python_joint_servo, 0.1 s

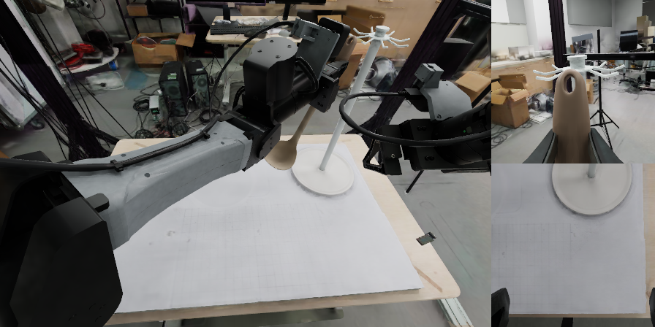R joints -12 76 98 -85 -7 -12, 269 -270 308, 46 2 -89, 2 -100 -1, 98. L joints -41 114 97 28 12 1, 443 -197 389, 59 -78 18, -79 -61 -5, 21. Camera 51 -1 554, 66 -5 -75, -5 -100 3
right.servo_j([-0.211, 1.325, 1.704, -1.479, -0.116, -0.204])
right.gripper.move(0.098)
left.servo_j([-0.710, 1.993, 1.687, 0.492, 0.209, 0.010])
left.gripper.move(0.021)

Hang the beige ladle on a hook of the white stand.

left.servo_j([-0.725, 2.042, 1.751, 0.491, 0.204, 0.009])
left.gripper.move(0.000)
